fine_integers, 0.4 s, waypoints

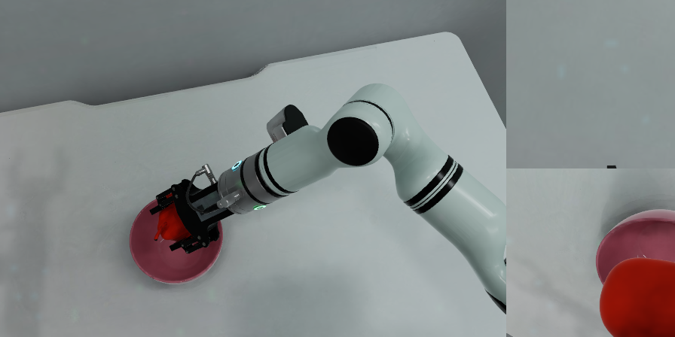R 357 69 168, 12 66 -74, -88 -28 -39, 49. L 508 302 259, 96 -15 22, -19 -97 17, 62. Camera 116 13 811, 42 -10 -90, -24 -97 0
35737,6932,16795,-20617,13071,3553,4910,50845,30209,25907,18178,182,22343,6200

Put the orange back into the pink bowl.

36073,7989,16903,-19834,13448,4056,3922,50845,30209,25907,18178,182,22343,6200
